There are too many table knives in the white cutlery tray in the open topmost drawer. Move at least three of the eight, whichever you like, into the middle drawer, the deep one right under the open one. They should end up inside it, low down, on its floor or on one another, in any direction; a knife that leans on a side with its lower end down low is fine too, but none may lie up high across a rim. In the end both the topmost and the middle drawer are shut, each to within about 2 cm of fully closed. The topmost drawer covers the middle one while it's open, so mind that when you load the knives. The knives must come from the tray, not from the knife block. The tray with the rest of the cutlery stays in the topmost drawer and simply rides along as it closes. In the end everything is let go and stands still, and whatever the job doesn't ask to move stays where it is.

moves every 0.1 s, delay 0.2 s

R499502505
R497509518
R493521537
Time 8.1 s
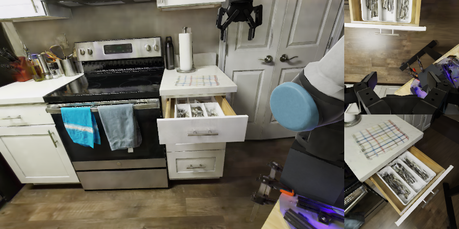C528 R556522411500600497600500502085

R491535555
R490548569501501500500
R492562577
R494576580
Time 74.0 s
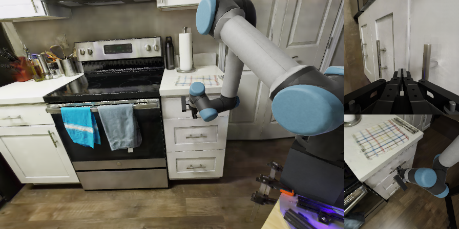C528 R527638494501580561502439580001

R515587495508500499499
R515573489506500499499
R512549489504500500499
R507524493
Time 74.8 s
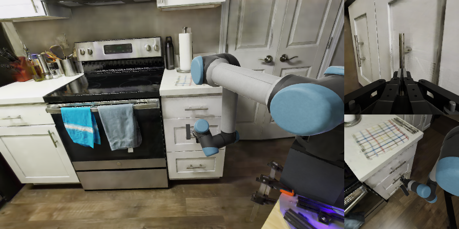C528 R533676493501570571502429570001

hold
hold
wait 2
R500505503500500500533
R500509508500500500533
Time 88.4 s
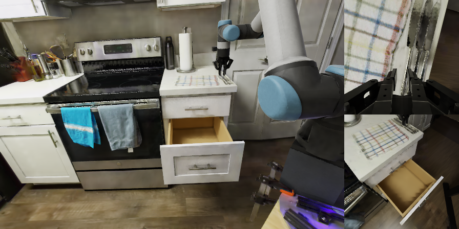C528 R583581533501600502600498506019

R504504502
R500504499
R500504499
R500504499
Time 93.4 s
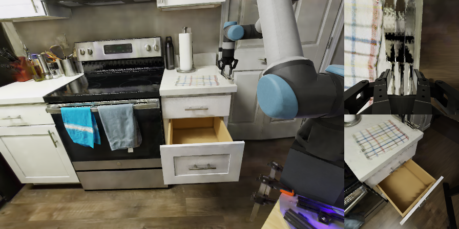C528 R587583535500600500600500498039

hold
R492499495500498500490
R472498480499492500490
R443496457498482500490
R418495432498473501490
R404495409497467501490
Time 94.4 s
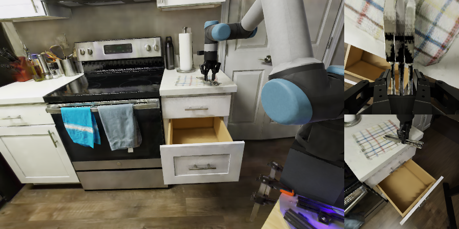C528 R549581498500600495590502543039

R457504387497468501490
R473505410498475501490
R486504442498484501490
R495503473499493500490
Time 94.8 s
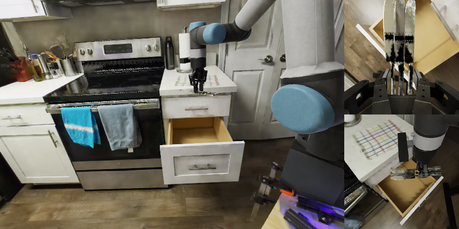C528 R529582455502600491563506577039

R499502493
hold
hold
hold
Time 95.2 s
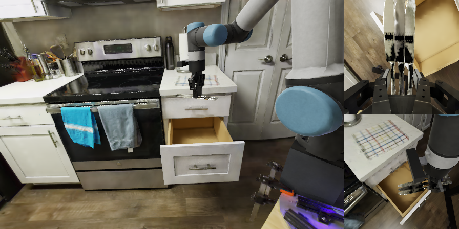C528 R527582444502600490555507583039

R499504502
R498513509499497500490
R496526518499495501490
R495541528498492501490
R495556534498491501490
R496570539497489501490
R499583539497488502490
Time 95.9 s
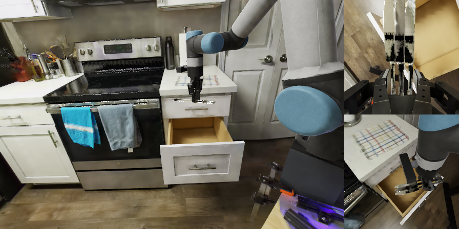C528 R525592451502599489549508587039

R501594537497487503490
R505603532497486503490
R509610524497485503490
R513613516496485502490
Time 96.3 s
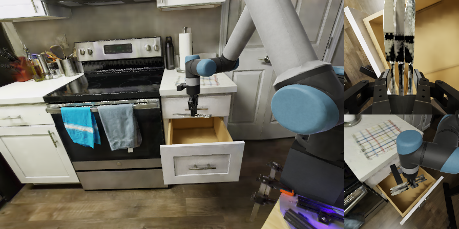C528 R525622464501599486535513593039

R515613507496486503490
R517608499497487503490
R518600491497488503490
R518588486498490502490
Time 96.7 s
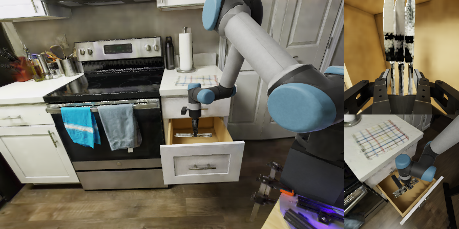C528 R529666470500598482515518597039

R516574485498492502490
R513556486498494502490
R509536490498496502490
R504517494
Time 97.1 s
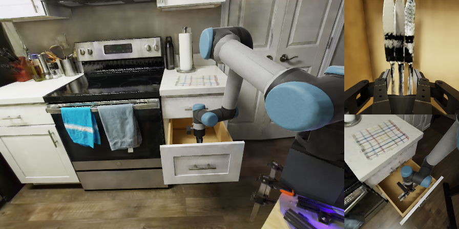C528 R534691466500598480505520598039

R502506498
R501502499
R501502499
R501502499
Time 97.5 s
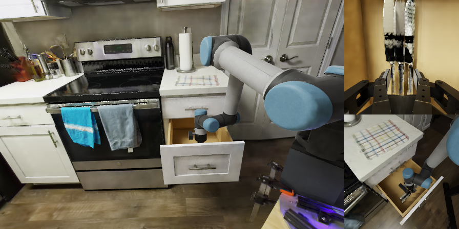C528 R536697464499598479502521598039

R501502499
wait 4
R500503500
R500506500
R500508500
R500508500
R500506500
R500505500
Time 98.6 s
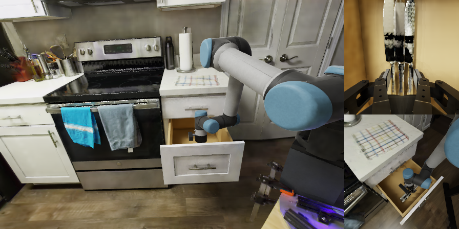C528 R536699464499598479502521598039

R500505500
R499504501
R499502501501500500514
R500500501501500500514
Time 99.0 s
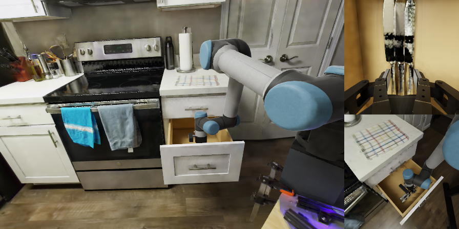C528 R536701464499598479502521598039

R500500500500500500514
R500500499500500499510
hold
hold
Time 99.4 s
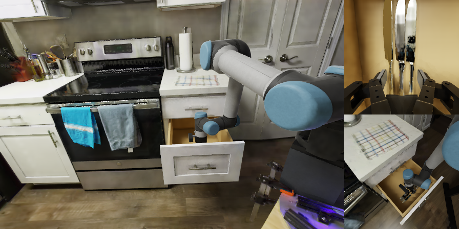C528 R536701464499598479502521598053

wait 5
R500494500
R500488500
R500485500
R500489501
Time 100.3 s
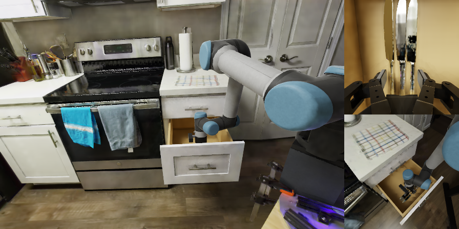C528 R536701463500598479502521598054

R499495502
R499497503
R499498503
R500498502
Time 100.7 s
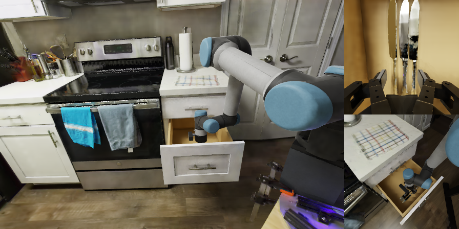C528 R536698463500598479502521598054

R500498502
R500498502
R500499502
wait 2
R499493501501500500500
R496475501505499499500
R492448501510499498500
R488422498516498498500
